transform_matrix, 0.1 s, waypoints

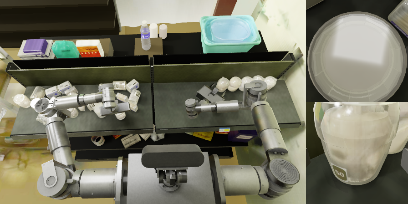R 563 -373 42, 69 -69 -24, -71 -71 0, 80. L 410 258 74, 33 6 -94, 17 -98 0, 80. Camera -47 39 1086, 45 1 -89, -2 -100 -2
right matrix: 0.170 -0.706 0.688 0.563 -0.165 -0.708 -0.686 -0.373 0.972 0.003 -0.236 0.042; gripper: 0.080
left matrix: 0.927 0.173 0.334 0.410 0.163 -0.985 0.059 0.258 0.339 -0.001 -0.941 0.074; gripper: 0.080

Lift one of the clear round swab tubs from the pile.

right matrix: 0.175 -0.698 0.695 0.544 -0.168 -0.717 -0.677 -0.352 0.970 0.002 -0.243 0.047; gripper: 0.079
left matrix: 0.927 0.166 0.336 0.408 0.156 -0.986 0.057 0.257 0.341 0.000 -0.940 0.071
